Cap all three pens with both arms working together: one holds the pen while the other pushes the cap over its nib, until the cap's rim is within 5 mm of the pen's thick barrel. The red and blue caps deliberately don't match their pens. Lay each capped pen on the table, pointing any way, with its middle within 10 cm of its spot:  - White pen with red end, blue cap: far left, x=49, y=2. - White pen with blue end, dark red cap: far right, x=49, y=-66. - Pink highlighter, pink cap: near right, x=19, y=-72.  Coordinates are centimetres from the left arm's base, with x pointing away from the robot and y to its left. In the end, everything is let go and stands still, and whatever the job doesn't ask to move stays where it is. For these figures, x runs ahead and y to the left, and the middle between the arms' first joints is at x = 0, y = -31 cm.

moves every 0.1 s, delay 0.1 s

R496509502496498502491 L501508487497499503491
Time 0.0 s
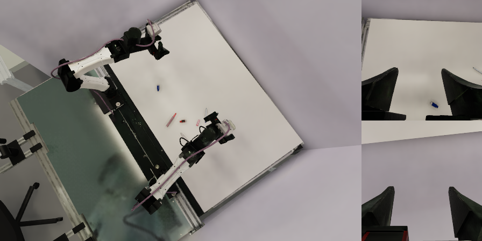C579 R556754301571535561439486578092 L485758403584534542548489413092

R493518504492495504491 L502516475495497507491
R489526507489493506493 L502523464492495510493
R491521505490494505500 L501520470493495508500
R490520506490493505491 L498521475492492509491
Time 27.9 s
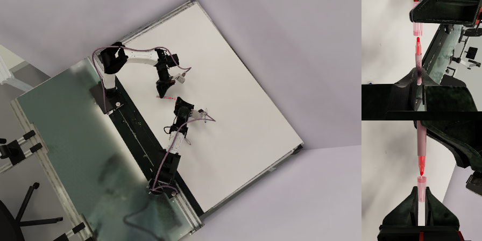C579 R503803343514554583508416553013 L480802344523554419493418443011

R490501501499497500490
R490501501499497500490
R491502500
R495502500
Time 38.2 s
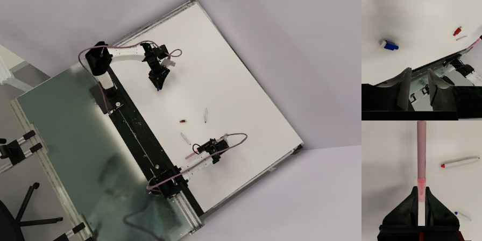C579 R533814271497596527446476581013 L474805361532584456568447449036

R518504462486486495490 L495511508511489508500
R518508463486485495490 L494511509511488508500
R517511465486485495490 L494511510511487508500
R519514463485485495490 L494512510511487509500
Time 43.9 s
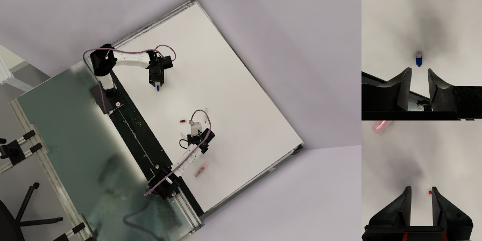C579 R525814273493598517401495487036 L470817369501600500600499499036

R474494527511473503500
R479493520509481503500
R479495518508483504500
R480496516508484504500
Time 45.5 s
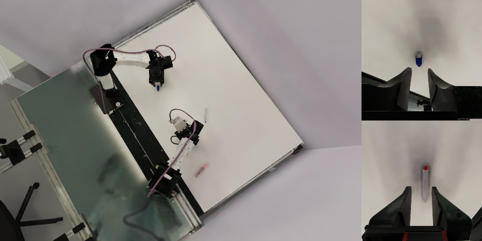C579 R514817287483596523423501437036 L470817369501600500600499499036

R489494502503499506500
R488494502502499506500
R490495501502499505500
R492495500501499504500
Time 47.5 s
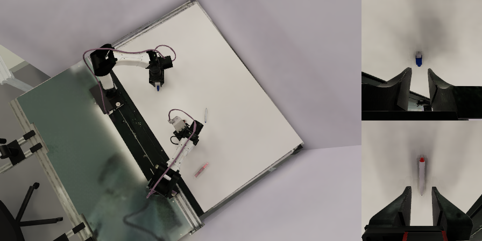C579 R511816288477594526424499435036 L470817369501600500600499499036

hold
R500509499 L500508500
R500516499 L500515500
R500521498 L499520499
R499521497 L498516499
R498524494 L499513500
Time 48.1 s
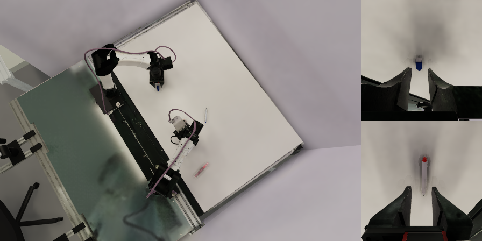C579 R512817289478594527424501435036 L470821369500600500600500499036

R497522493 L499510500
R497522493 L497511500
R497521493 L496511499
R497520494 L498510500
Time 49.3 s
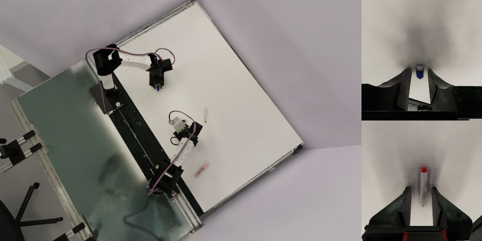C579 R511824289478594527424501435036 L470825368501600500600499499036

R497511493 L497508500
R497510494 L497508499
R497510494 L497508499
R497510494 L497508499
R497510494 L497508499
R498510494 L497508499
R497509494 L497508499
R497510494 L497508499
R497510494 L497508499
R497510494 L497508499
R497510494 L497508500
R497510494498501500464 L497508500500499501464
R498510494498501500464 L497508499500499501464
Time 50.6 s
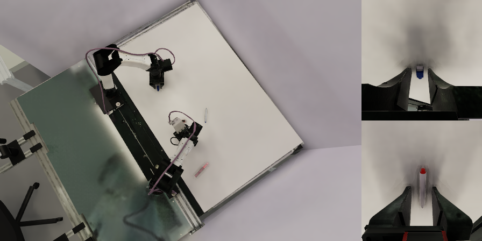C579 R511824289478594527424501435030 L470825368501600500600499499030

R498510494498501500476 L497506499500499501476
R497509492497501501493 L496506500500499501488
R497509492496501501493 L495506500500499502488
R497510492496501501493 L495506500500499502488
R497500492496501501493 L495497499
R497491492496501501493 L495488500
R497478492496501501493 L496474500
R498464493497501501493 L497461500
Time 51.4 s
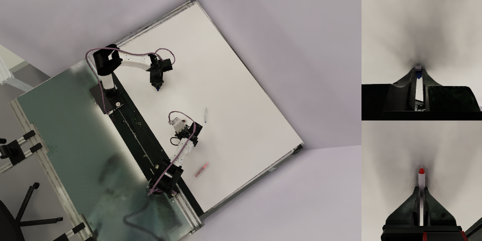C579 R511824289478594527424501435008 L469825368501600499600499499013

R498457509497507505493 L511455500501500491490
R500455526498513509493 L522455499502500482490
R498463539496518513493 L528464497501500476490
R492474541493521519493 L535472497500499473490
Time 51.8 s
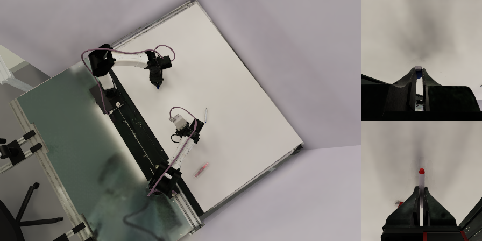C579 R513814292478594527421499438008 L472815368507600500600493499013

R487485526493517517493 L528483498500499479490
R486484526494519518493 L531487497500499479490
R485481530495520518493 L536485497500499476490
R488481528497516515493 L531485497500499479490
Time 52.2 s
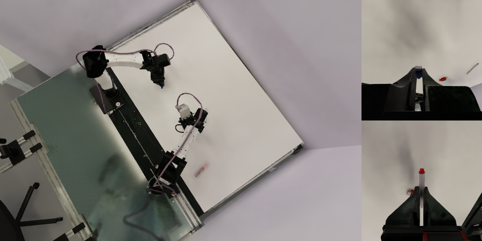C579 R512812302470592525414485452008 L479812368525597500597475498013

R489481536497517516493 L536481496500499476490
R488481536496519518493 L541478496500499473490
R490481531497516515493 L535481496500499477490
R489481535497518516493 L538479496500499474490
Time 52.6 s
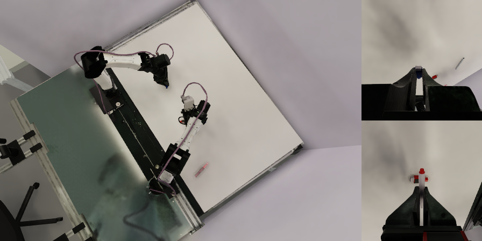C579 R512810313464589527410474465008 L486811367541591500591459498013

R487480535496519518493 L543476496500499471490
R489481532497516516493 L536477496500499475490
R489482534497516516493 L538475496500499474490
R488482528497515516493 L539473497500499474490
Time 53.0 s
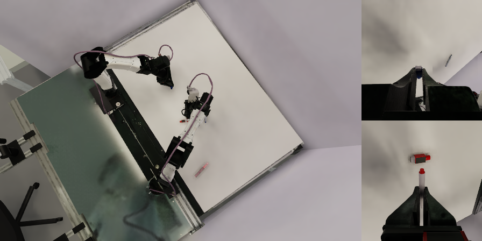C579 R511808323458586530409463479008 L493810366556583500583444499013

R489480531497515515493 L537474497500500475490
R490482524499512513493 L529478497499500480490
R489482519498510512493 L527480497499500482490
R489483516498509511493 L523484496499500484490
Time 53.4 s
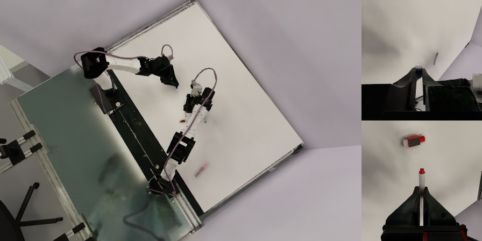C579 R511807330454583533411455490008 L501806366569572501572431498013

R491483518499509510493 L521487496499500485490
R491484517499508510493 L519487495499500486490
R491485515499507509493 L518486496499500487490
R492484515500506509493 L517486496499500488490
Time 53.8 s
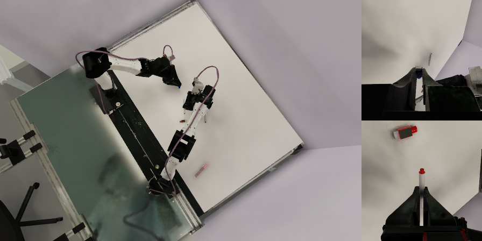C579 R510806334452581535414450497008 L504805366575566501566425499013

R492484514500506508493 L517486496499500488490
R492484513500506508493 L516487496499501489490
R493485511500505507493 L513488496499501490490
R493486509500504507493 L510489496499501491490
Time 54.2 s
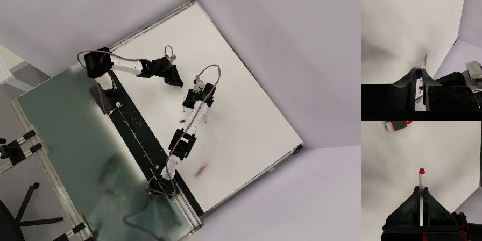C579 R510805337451579536415447502008 L507804366579562501562421499013

R493486506500502506493 L508489496499500493490
R493486505501502505493 L507490496499500494490
R494486504501501505493 L506490496499500494490
R494486504501501504493 L506490497499500494490
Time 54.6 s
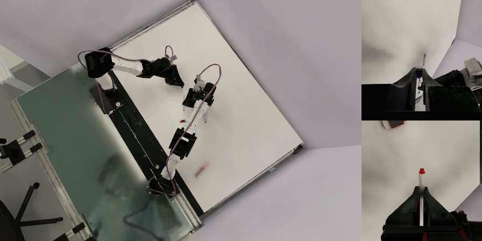C579 R509805338450579536416445504008 L508804366580560501560420499013

R495487504501501504493 L505491498499500495490
R496492503 L504493499500500497490
R497497500 L502495499
L501497499
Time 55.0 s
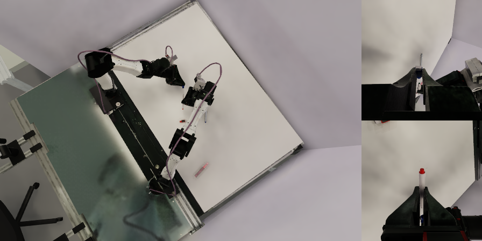C579 R508802339448577538418443504008 L509802365582557501557418499013

hold
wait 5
L500499494500502500490
L501499488500504500490
L501499485500504500490
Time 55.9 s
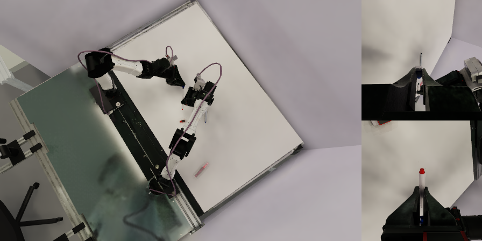C579 R508802339447576537419442504008 L510802364582557500557418499013

L501499485500504500490
L501499486500504500490
L500499487500504500490
L500499486500504500490
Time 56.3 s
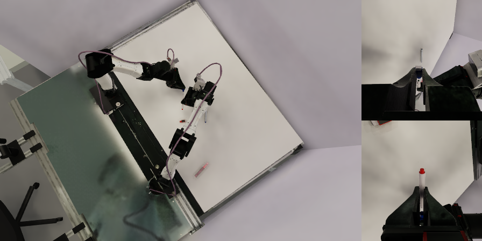C579 R508802339447576537419442504008 L510802360582557497557418497013

L501498483500505499490
L501498486500504499490
L501498489500503499490
L500498491500503499490
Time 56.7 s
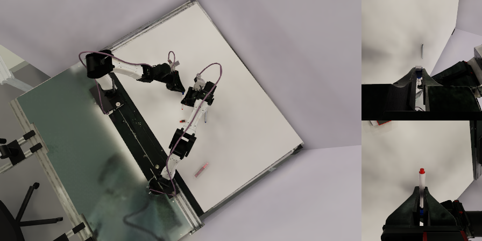C579 R508802339447576537419441504008 L510802356582557494557418495013

L500498489500504499490
L500498486500504499490
L500498483500505499490
L500497481500506499490
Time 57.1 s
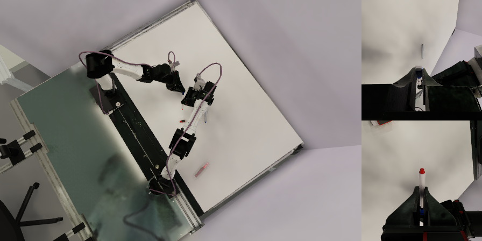C579 R508802339447576537419442505008 L510803355582557495557418495013

L499497480499507499490
L499497481499507499490
R500500502 L499496482499507499490
R500500503 L499496482499507499490
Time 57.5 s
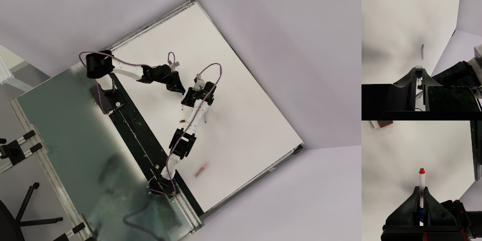C579 R508802338447577536419442505008 L510803355582558496557418495013

R500500503 L499496482499507499490
R500499503 L499496482499507499490
R500499503 L499496483499507499490
R500499504 L499496485498507499490
R501499503 L499498494499504499490
R501499503 L499498495499504499490
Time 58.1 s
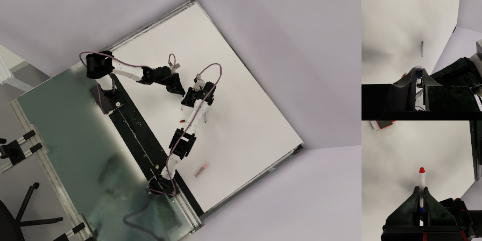C579 R508802338447577536419442506008 L510802352582557494557418493013

R501499503 L499498495499504499490
R501499503 L499498495499504499490
R501499503 L499498495499504499490
R501500503 L499498495499504499490
R501500503 L499498495499504499490
R501500503 L499498495499503500490
R501500503 L499499495499503500490
R502500504 L499499496
